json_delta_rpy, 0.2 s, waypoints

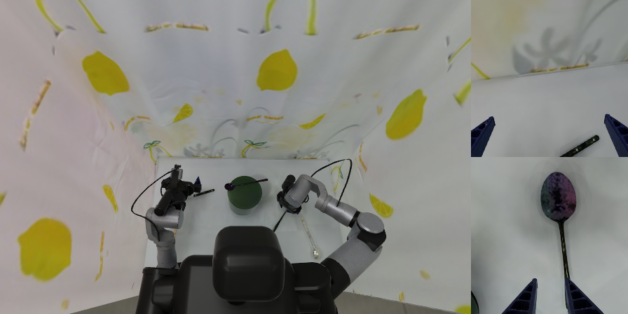R 327 -244 78, 3 0 -100, -67 -74 -2, 27. L 441 218 229, 81 -13 -58, -15 -99 2, 103. Camera 54 6 1299, 41 -1 -91, -1 -100 1

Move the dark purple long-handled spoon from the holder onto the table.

{"right": {"position": {"x": 15.9, "y": 21.6, "z": 47.9}, "rotation": {"roll": 0.5, "pitch": -3.0, "yaw": -7.4}}}
